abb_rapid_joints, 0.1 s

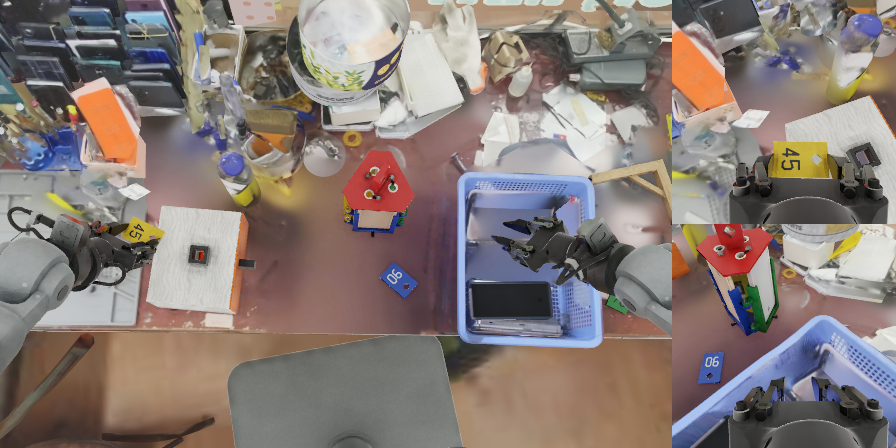R joints 14 -8 -82 116 65 -18 -12, 386 -320 131, 48 39 -79, 60 -80 -3, 33. L joints -53 -24 115 -103 -87 28 3, 484 289 159, 39 -29 -87, -58 -82 1, 61. Camera 177 11 1228, 24 -4 -97, -18 -98 0
T_ROB_R: MoveAbsJ [14.0,-8.1,-82.0,115.9,65.0,-17.9,-11.8], vmax, fine, tool0;
T_ROB_R: g_MoveTo 32.7;
T_ROB_L: MoveAbsJ [-53.2,-24.1,114.5,-103.3,-86.9,28.3,2.6], vmax, fine, tool0;
T_ROB_L: g_MoveTo 61.2;

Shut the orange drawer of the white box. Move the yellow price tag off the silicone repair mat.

T_ROB_R: MoveAbsJ [14.1,-10.4,-81.4,114.2,64.9,-17.9,-13.5], vmax, fine, tool0;
T_ROB_R: g_MoveTo 32.4;
T_ROB_L: MoveAbsJ [-53.0,-25.9,114.3,-104.6,-85.4,27.6,3.5], vmax, fine, tool0;
T_ROB_L: g_MoveTo 19.7;
